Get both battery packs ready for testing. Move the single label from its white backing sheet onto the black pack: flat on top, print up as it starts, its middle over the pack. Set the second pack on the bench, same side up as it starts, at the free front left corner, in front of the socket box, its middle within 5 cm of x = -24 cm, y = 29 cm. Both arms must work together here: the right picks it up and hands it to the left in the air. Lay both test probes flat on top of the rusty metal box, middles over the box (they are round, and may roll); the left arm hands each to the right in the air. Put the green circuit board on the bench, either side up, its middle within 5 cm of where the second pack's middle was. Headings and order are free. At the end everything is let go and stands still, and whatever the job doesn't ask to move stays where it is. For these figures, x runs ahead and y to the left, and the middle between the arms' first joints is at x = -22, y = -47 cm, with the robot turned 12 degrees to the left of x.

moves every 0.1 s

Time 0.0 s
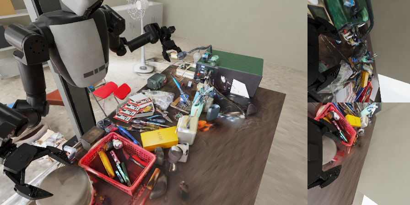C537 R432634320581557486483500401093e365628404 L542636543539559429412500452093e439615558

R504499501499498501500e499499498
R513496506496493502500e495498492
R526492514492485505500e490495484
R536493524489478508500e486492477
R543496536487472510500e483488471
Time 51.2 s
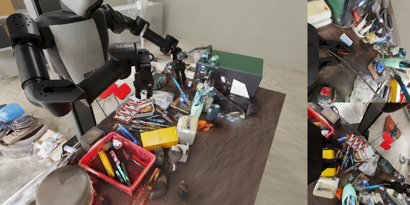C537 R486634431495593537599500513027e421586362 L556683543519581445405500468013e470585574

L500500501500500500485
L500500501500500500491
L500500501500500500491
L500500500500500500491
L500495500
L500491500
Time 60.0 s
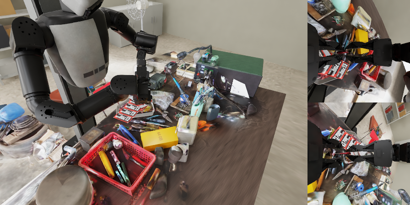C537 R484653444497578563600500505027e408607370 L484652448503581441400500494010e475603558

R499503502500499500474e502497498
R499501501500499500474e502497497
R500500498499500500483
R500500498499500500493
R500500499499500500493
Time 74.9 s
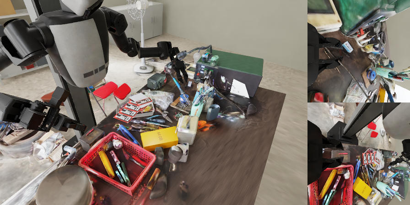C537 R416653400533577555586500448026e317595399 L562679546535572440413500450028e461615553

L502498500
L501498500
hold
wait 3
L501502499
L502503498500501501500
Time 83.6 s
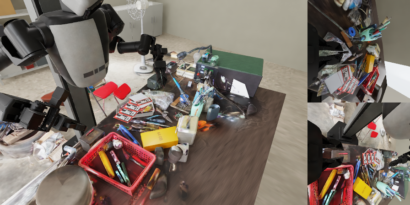C537 R416653400533577555586500448026e317595399 L515658497516568429405491471009e422611560

L480514470504506502493e501508491
L471515455504509502493e501511486
L466512444503510502493e501513483
L463505438503511500493e501515480
L462496436502511498493e500514478
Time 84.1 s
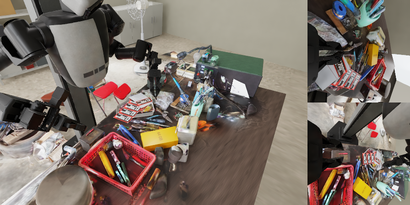C537 R416653400533577555586500448026e317595399 L501664475505575434402493484009e422616553

L462487436499509497493e499513478
L465479441498507497493e499512479
L470474449497506496493e500511480
L475472456495505496493e500508484
L480477468496503497493e499506488
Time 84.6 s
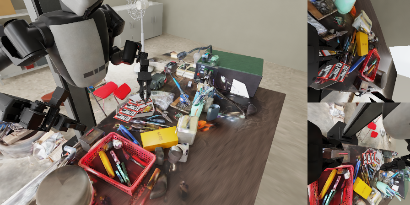C537 R416653400533577555586500448026e317595399 L487654451505573432400499493009e422621544

L488485481497502498493e500504492
L493493491e500502497
L499498498
hold
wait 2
R502500501e501501500
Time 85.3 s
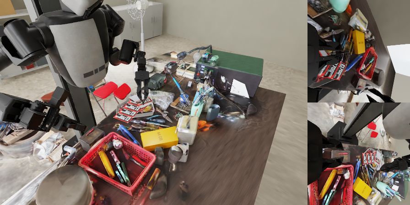C537 R416653400533577555586500448026e317596399 L485652447504572431400500494009e422622542

R507500503501501499500e504506499
R515500505503501498500e509512498
R524501507505500496500e516519496
R532501511506499495500e522525494
R538500515507499495500e527528493
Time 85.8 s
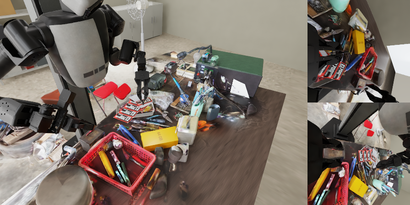C537 R427654404537570561585500448026e324603397 L485652447504572430400500494009e422622542

R543498518508497494500e533530491
R548495521508495494500e539531488
R551493525508494494500e545529486
R553490529507492494500e549527484
R552488532506490495500e554523482
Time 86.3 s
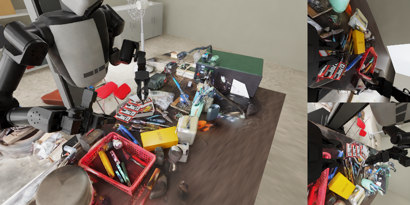C537 R451652416536558573590498456026e345617391 L485652447504572430400500494009e422622542

R550486534505488496500e558518481
R546486534503486497500e561513480
R542487534500486498500e562506479
R537488532497486499500e561500479
R532490529494485499500e560494479
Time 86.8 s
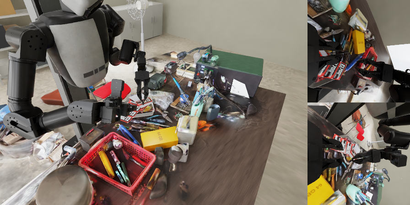C537 R472646433520555581598497479026e374621381 L485652447504572430400500494009e422622542

R527494524492486500500e557489480
R523497519491487501500e553485482
R519500513490488502500e549482484
R516502507489490502500e543480485
R513503503489492501500e536479487
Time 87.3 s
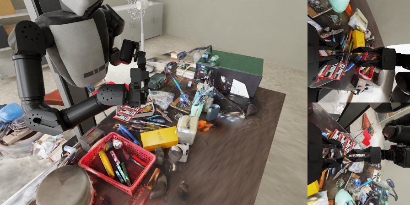C537 R481646440503567574600498498026e397614374 L485652447504572430400500494009e422622542

R510503499489493501500e530481490
R509504497491495501500e524483492
R507503496493497501500e517487494
R504502497496499501500e510492496
R502500499e504497498
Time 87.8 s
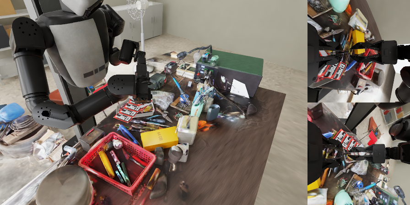C537 R484647440496576565600500506026e407607370 L485652447504572430400500494009e422622542

hold
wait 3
R500502501
R500504503
R500505504
R499506504499500499500
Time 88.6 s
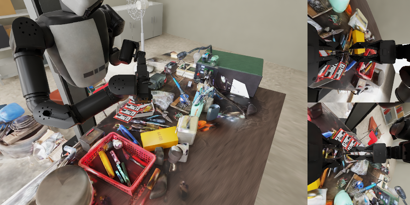C537 R485648441497577564600500506026e408607370 L485651447504572430400500494009e422622542

R499505503e501495495
R498504503e501494494
R499503499
R499503501
R500503502
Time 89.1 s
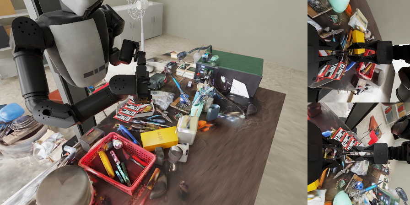C537 R485650442497577564600499506026e408606369 L485651447504572430400500494009e422622542

R500504502
R500504503
R499504503
R499504504
R499505503
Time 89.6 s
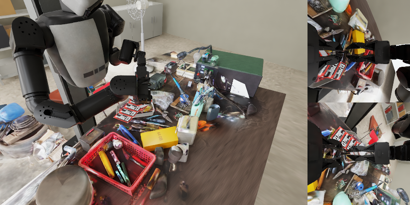C537 R485652443497577564600499506026e408607370 L485651447504572430400500494009e422622542

R499504503
R499503502500500500475
R499501502500500500475
R499501501500500500483e502497497
R500501501500500500491e502497497
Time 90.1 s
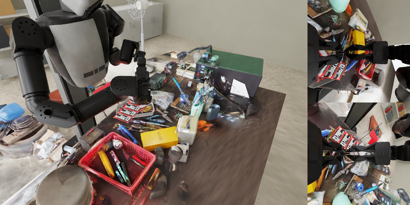C537 R485653444497577564600499505010e408607370 L485652447504572431400500494009e422622542

R499500500500499500491
R499500500500499500491
hold
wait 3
L500500500500500500521
L500500500500500500521
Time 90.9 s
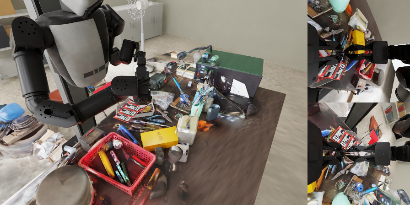C537 R484653444497577564600499506010e408606369 L484652447504572430400500494016e422622542

L500500500500500500517
L500500500500500500507
hold
hold
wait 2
L500492506
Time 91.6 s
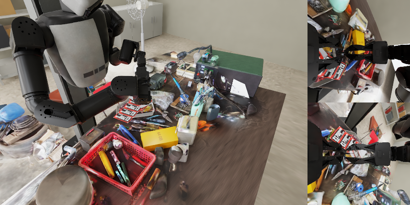C537 R484653444496577564600499506010e408606369 L484651447504572430400500494028e422622542

L499484512
L501483515501499499512
L501485514501499500512
L500487512500500500529
L502493508500500499524
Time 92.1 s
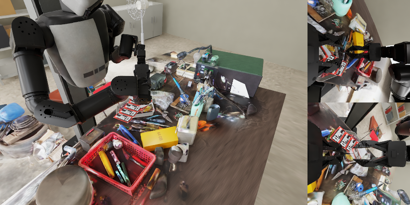C537 R484653444497577564600499506010e408606369 L484643453504571430400500494049e424621546

L501499504501500500516e505498506
L501501501501500500506e506499505
hold
hold
hold
R500500501501501500491e498502501
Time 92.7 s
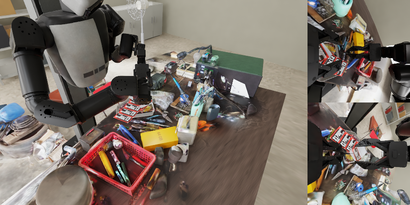C537 R484653444497577564600499506010e407607370 L484643453504572431400500494060e425621547

R499498501503502500491e493506502
R496497502506503500491e485512504
R493496502509505499491e477517507
R491496499511507499491e469520509
R489496493512509499491e462522511
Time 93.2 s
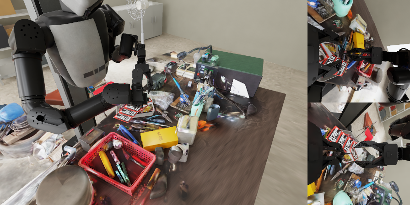C537 R482650444504568573600496498010e397613373 L484643454504572431400500494060e425621547

R487498486511511498491e455521513
R482502479510512499492e449520515
R477506472509514500491e444516518
R472511465507515500492e439511519
R465515460504515501492e437505520
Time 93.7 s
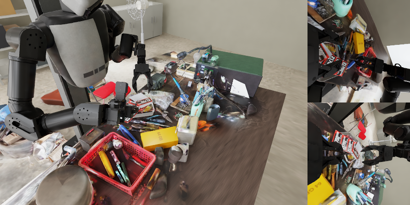C537 R472652430524556579597495474010e371620380 L484643454504572431400500494060e425621547

R457518456501515503492e436499520
R451520455498514504492e436492519
R446520455495513504492e438486518
R442518457494511505491e441480517
R441515461493509506492e447476515
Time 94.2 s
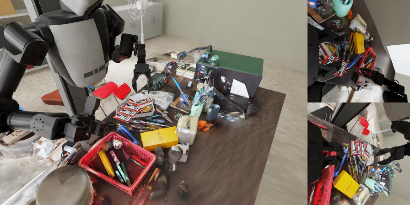C537 R447660407537563568589497454010e342615389 L484643454504572431400500494060e425621547

R443512466492507507491e454474513
R446509471491505507491e461474511
R453506476492503506491e468475509
R461503482494502506492e475479506
R471502487495501505492e483483504
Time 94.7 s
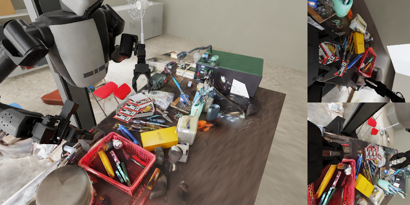C537 R425664394535575556586499448010e325604394 L484643454504572431400500494060e425621547

R482501493497500503492e490490502
R492500498e495495501
R497500500
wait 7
R500502500
R500503501
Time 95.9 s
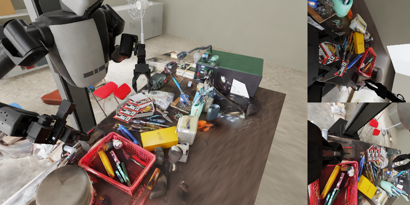C537 R421664393533577555586500448010e323601394 L484643454504572431400500494060e425621547

R500504501
R500505500
R500504500
R500504500
R501504500
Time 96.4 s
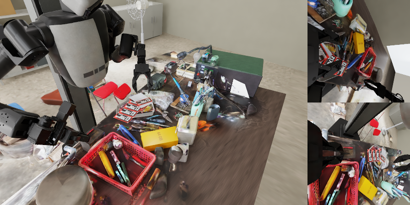C537 R421666393533577555586500448010e323602394 L484643454504572431400500494060e425621547

R501505500
R501505500
R501503500
R502503500
R500500500
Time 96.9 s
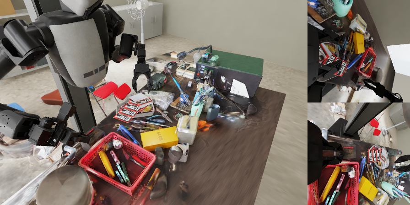C537 R421667394533577555586500449010e323602394 L484643454504572431400500494060e425621547

R500500500
hold
hold
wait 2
R501500500500500500514
R501500500500500500509
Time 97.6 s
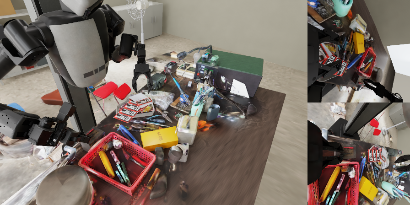C537 R421667394533577555586500448014e323602394 L484643454504572431400500494060e425621547

R500500500500500500506
hold
hold
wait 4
R500492500
R500484499
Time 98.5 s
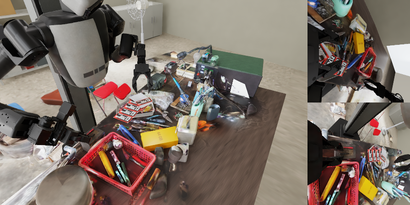C537 R421665393533577555586501448017e323601394 L484643454504572431400500494060e425621547

R498474495500499500517
R495468491500499500518
R492462485499500499540e490482489
R489459481499500500540e489477487
R492477486499500501540
